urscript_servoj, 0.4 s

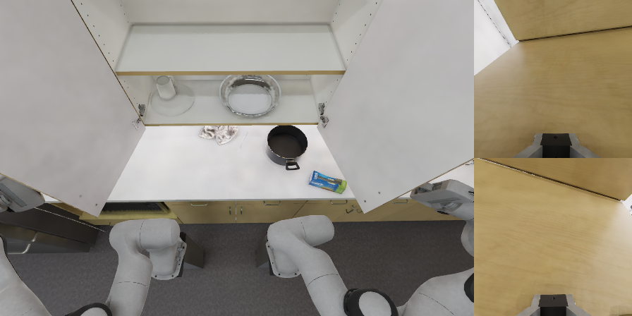R joints 9 -64 -72 -114 29 70 32, 107 -628 558, 52 85 -5, 21 -19 -96, 0. L joints 3 -68 56 -127 -25 80 37, 125 548 580, 59 -76 -27, 14 -22 96, 0. Camera -160 -46 1230, 48 -1 -88, -1 -100 1
servoj([0.1521, -1.1098, -1.2646, -1.9916, 0.5096, 1.2147, 0.5569]) # right
rq_move(255) # right
servoj([0.0480, -1.1941, 0.9707, -2.2122, -0.4306, 1.3907, 0.6466]) # left
rq_move(255) # left

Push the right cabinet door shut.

servoj([0.1526, -1.1599, -1.2708, -2.0839, 0.5812, 1.2608, 0.5078]) # right
servoj([0.0293, -1.2005, 0.9981, -2.2440, -0.4525, 1.3804, 0.6919]) # left
